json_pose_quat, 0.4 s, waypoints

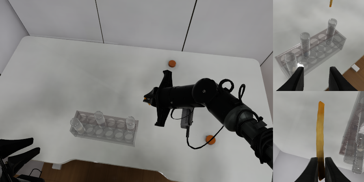R 307 -49 195, 25 62 -74, -96 5 -28, 7. L 100 218 273, 64 -57 -51, -65 -76 2, 25. Camera 19 -49 749, 49 6 -87, 13 -99 0
{"right": {"position": [0.307, -0.049, 0.195], "rotation": [0.335, -0.675, 0.644, 0.133], "gripper": 0.007}, "left": {"position": [0.100, 0.218, 0.273], "rotation": [0.180, 0.817, -0.300, 0.459], "gripper": 0.025}}

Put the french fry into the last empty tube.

{"right": {"position": [0.255, -0.004, 0.218], "rotation": [0.301, -0.614, 0.673, 0.282], "gripper": 0.003}, "left": {"gripper": 0.026}}
